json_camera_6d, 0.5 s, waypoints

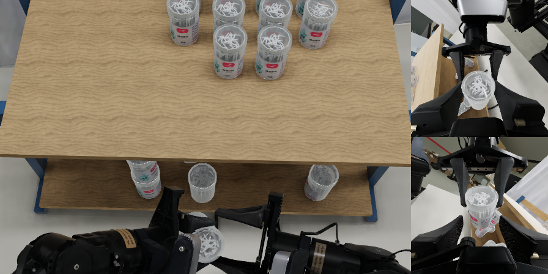R 23 149 761, -95 -19 24, 16 -98 -13, 66. L -5 150 728, 71 3 70, -17 98 13, 51. Camera 989, 0 -46 -89
{"right": {"position": [0.023, 0.149, 0.761], "rotation": [-0.257, 0.091, -0.962, 0.157, -0.978, -0.134], "gripper": 0.066}, "left": {"position": [-0.005, 0.150, 0.728], "rotation": [0.681, 0.214, -0.700, -0.170, 0.976, 0.133], "gripper": 0.051}}

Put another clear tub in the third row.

{"right": {"position": [-0.011, 0.141, 0.774], "rotation": [-0.278, 0.094, -0.956, 0.163, -0.976, -0.143], "gripper": 0.067}, "left": {"position": [-0.005, 0.149, 0.728], "rotation": [0.681, 0.214, -0.700, -0.171, 0.976, 0.133], "gripper": 0.011}}
